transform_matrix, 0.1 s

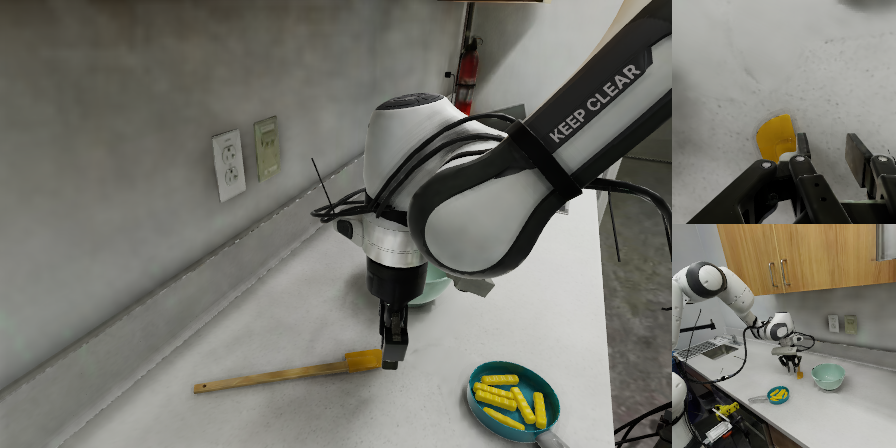R 573 172 55, -1 -2 -100, -58 81 -1, 32. Camera 367 553 482, 55 -69 -47, -78 -63 1
matrix: -0.813 -0.582 -0.011 0.573 -0.582 0.813 -0.016 0.172 0.018 -0.006 -1.000 0.055; gripper: 0.032

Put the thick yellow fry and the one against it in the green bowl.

matrix: -0.870 -0.494 0.000 0.525 -0.494 0.870 -0.002 0.151 0.001 -0.002 -1.000 0.063
